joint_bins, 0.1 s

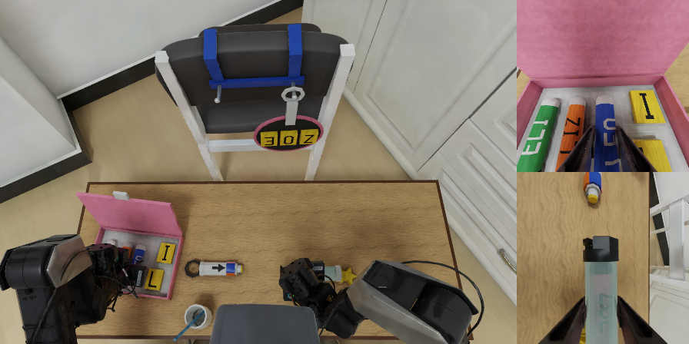R joints 48 119 -40 -27 -34 -55, 286 -103 387, 50 2 -87, 87 2 50, 32. L joints 4 126 -16 -68 -8 10, 315 343 340, 51 -7 -86, -13 -99 0, 23. Camera 160 -1 1276, 41 3 -91, 2 -100 -2

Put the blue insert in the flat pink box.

128 128 128 128 128 128 43 128 129 128 127 128 128 23
